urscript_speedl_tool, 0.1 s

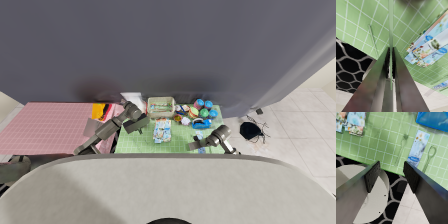R 193 819 272, -7 97 25, 96 -1 28, 44. L -211 836 378, 5 100 -7, 84 0 55, 3. Base. Camera 973, 0 82 57, 100 -1 0

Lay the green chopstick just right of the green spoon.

speedl(in_tool([0.096, -0.168, -0.115, 0.10, -0.02, -0.31]), a=5) # right
rq_move(136) # right
speedl(in_tool([-0.112, 0.149, -0.105, 0.01, -0.06, -0.07]), a=5) # left
rq_move(255) # left
set_base([0.000, 0.000, 0.00])
